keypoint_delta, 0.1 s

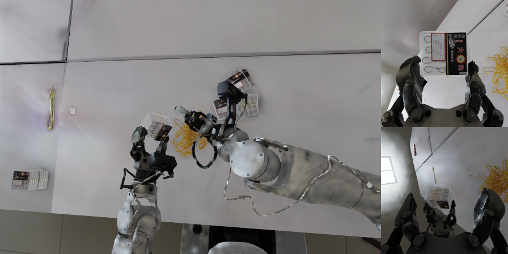R -123 682 132, -67 49 56, 50 85 -15, 107. L -242 721 87, 10 13 99, 66 73 -16, 75. Camera 916, -17 98 14, 98 18 0

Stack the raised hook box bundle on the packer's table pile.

R516489488498497500502505499 L451493480450483509490555490
